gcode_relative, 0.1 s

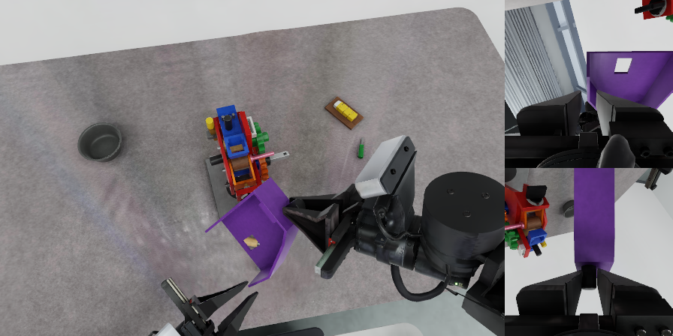R 265 -70 350, 52 74 -43, -55 67 50, 16. L 181 6 243, 52 -85 0, 83 51 25, 16. Camera 162 1 748, 38 -6 -92, -16 -99 0

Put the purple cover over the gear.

T1 G91 G1 X0.0 Y0.0 Z0.0 A0.0 B0.0 C0.0 S0.0
T2 G91 G1 X-1.7 Y2.6 Z-0.5 A0.0 B0.0 C0.0 S16.8
